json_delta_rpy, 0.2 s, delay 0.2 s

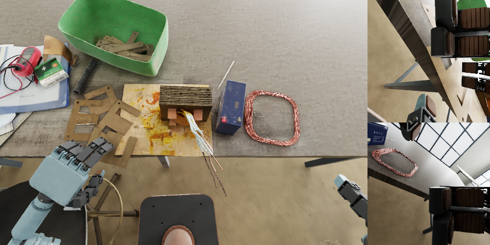R 277 -422 177, 80 0 -60, 0 100 0, 145, tips -79 -43 124, -125 -204 91, -101 -217 86, -14 -82 62, 5 -92 53. L 383 218 8, 40 -14 -91, 86 -27 42, 68, tips -76 70 111, -86 148 116, -63 160 113, -12 83 61, 8 92 53. Camera 282 -20 562, 36 -4 -93, -4 -100 2

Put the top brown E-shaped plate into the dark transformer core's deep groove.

{"left": {"position": {"x": 8.6, "y": -2.3, "z": 0.2}, "rotation": {"roll": 0.0, "pitch": 0.0, "yaw": 0.4}, "grip": 0.48}}
